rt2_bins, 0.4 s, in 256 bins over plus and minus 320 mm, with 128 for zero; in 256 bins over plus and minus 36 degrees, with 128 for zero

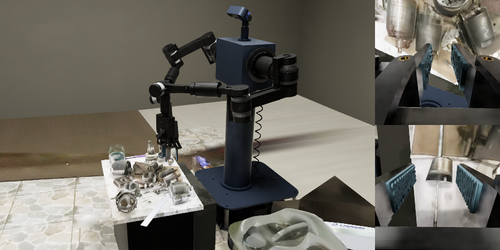R 402 -6 32, 9 49 -87, 99 -17 1, 49. L 471 125 123, 1 0 -100, 40 -92 0, 24. Camera 951 1737 894, -32 -88 -34, -94 34 0

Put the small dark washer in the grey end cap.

0 128 128 134 128 128 128 104 129 130 132 128 128 122 179
